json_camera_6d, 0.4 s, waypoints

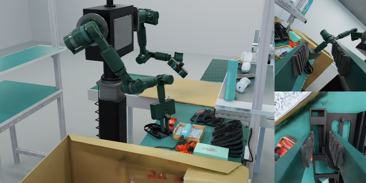R 164 219 1917, 12 98 18, -80 20 -56, 25. L 258 -134 2100, -14 22 -96, -74 -67 -4, 39. Base. Camera 891, 0 -94 -34
{"right": {"position": [0.164, 0.219, 1.917], "rotation": [0.586, 0.081, -0.806, -0.801, 0.204, -0.562], "gripper": 0.025}, "left": {"position": [0.258, -0.134, 2.100], "rotation": [0.653, -0.710, -0.262, -0.743, -0.667, -0.044], "gripper": 0.039}, "base": [0.000, 0.000, 0.000]}

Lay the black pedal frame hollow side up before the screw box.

{"right": {"position": [0.164, 0.219, 1.917], "rotation": [0.587, 0.081, -0.806, -0.801, 0.207, -0.562], "gripper": 0.044}, "left": {"position": [0.258, -0.134, 2.100], "rotation": [0.653, -0.710, -0.263, -0.743, -0.668, -0.043], "gripper": 0.039}, "base": [0.000, 0.000, 0.000]}
